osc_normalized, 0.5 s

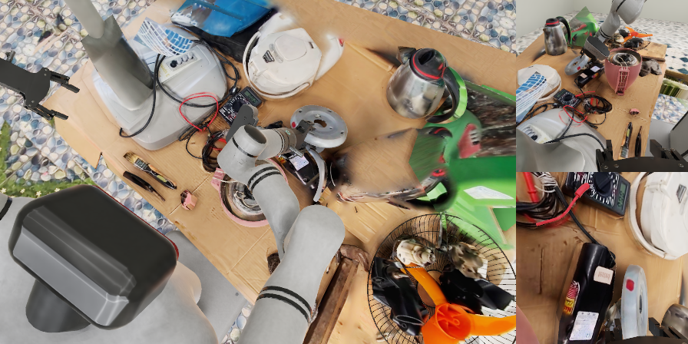R 485 -78 108, 56 -17 -81, 82 3 57, 45. L 199 361 285, 24 -66 -71, -94 -34 0, 59. Camera 158 -155 960, 20 14 -97, 57 -83 0

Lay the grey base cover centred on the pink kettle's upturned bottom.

[0.047, -0.014, -0.073, 0.013, 0.000, 0.008, -0.41, 0.000, 0.000, 0.000, 0.000, 0.000, 0.000, -0.85]
